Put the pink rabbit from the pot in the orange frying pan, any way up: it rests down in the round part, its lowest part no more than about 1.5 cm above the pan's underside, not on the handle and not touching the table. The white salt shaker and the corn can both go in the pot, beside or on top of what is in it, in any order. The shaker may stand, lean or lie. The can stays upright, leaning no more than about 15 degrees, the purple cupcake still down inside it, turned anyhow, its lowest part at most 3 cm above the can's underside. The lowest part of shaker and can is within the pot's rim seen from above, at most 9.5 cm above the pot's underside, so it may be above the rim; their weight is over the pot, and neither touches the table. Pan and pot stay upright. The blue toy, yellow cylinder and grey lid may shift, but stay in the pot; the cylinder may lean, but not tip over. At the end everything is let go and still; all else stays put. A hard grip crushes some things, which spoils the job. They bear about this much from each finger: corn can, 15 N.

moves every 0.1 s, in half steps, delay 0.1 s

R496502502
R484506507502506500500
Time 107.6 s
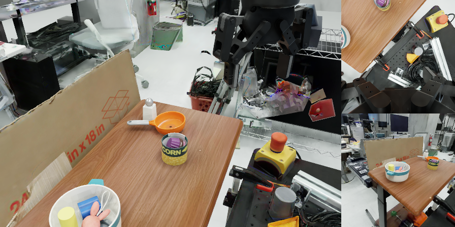C533 R532551350502600497594499535085

R463514514502512500500
R443524518504518502500
R425532519504522502500
R409542516504528502500
R393552511504532502500
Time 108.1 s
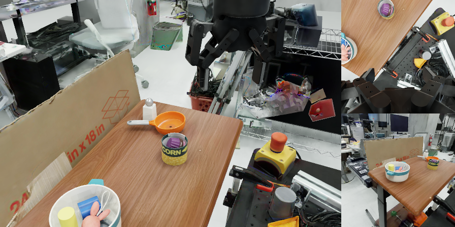C533 R518556354500600499598500521085

R383562507504534504500
R376572496504534506500
R373580486502536506500
R372586472502536506500
R376590462502536506500
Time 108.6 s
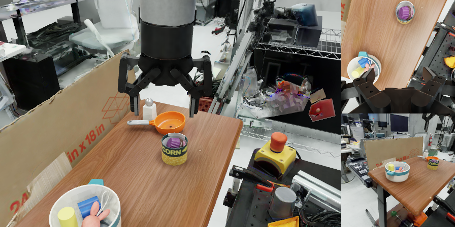C533 R490572353496600503600505493085

R383594452501536508500
R395592447499534508500
R407588444497530508500
R423580445498526506500
R439568450498522504500
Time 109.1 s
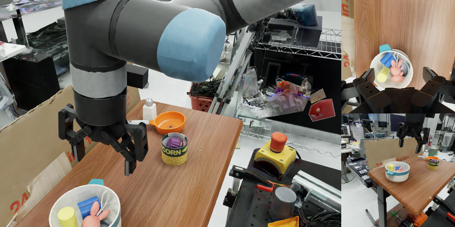C533 R466592342490599504594511468085

R457552459500516502500
R476534474500508502500
R491516487
R500506496
R502504496
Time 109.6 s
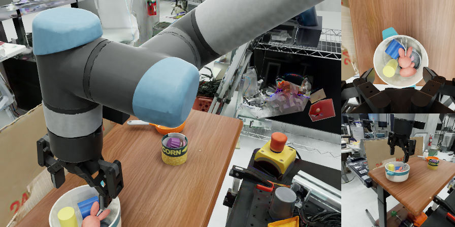C533 R460599337488599505591513461085

R502504496
R502504496
R502504498
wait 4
R505510508500500500460
R509516515500500500460
R511522521500500500460
R511522523500500500460
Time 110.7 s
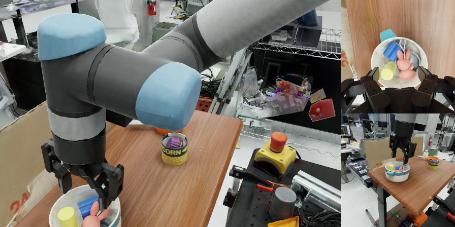C533 R462601338489599505591512461055

R510522525500500500467
R510522525500500500479
R511522523500500500493
R507514516
R501518510
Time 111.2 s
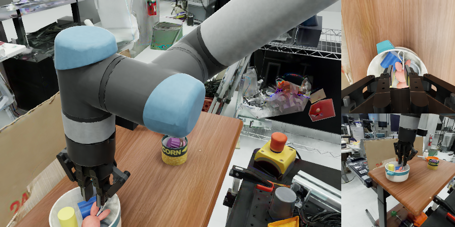C533 R464606343489599505591512461022

R496524506
R496524504
R498516504
R498510504
R498508502
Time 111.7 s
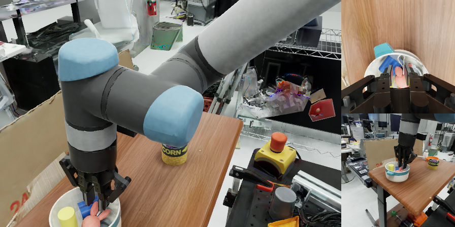C533 R464610343489599505591512461022

R498506502
hold
hold
hold
hold
R500500502500500500487
